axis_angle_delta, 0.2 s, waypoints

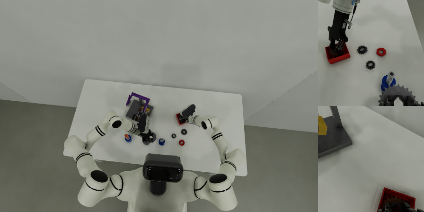R 446 -161 53, 40 34 -85, 65 -76 0, 27. L 274 54 158, -4 -53 -85, -100 8 0, 28. Camera 19 3 1282, 38 0 -92, 3 -100 1

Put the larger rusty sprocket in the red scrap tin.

right position: 0.0 0.1 -1.1; rotation: 0.75 0.50 -0.43 0.2; gripper: 0.0
left rotation: -0.70 -0.30 -0.65 0.1; gripper: 0.0
